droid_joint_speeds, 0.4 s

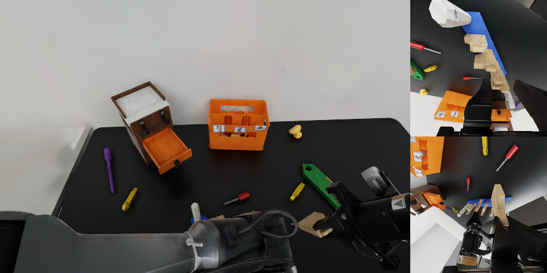R joints 17 56 -34 27 58 56, 159 -165 204, 17 47 -87, -76 -50 -42, 13. L joints -72 105 -68 23 58 72, 171 -6 132, 31 9 -94, -34 94 -2, 55. Camera 27 36 628, 65 3 -76, -1 -100 -4

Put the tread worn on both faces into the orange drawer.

[0.01, 0.00, 0.00, 0.00, -0.01, 0.01, 0.93, 0.00, 0.00, 0.05, 0.02, -0.03, -0.03, 0.54]
